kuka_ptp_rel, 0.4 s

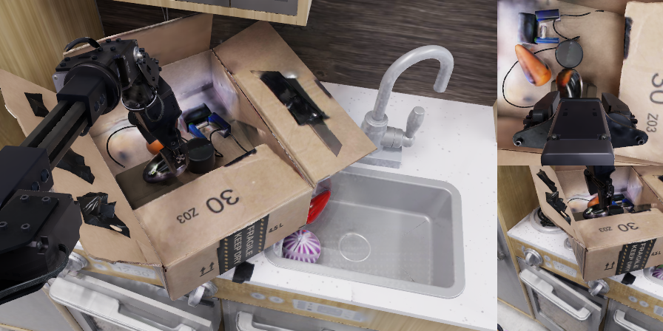R joints 9 21 -2 -8 63 49, 388 45 129, 13 -10 -99, -60 -80 0, 53. Camera 27 -161 624, 58 15 -80, 26 -97 0

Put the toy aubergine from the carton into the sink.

PTP_REL {A1 0.76, A2 1.40, A3 -0.79, A4 -0.05, A5 -0.27, A6 1.40}
GRIP(53.2)
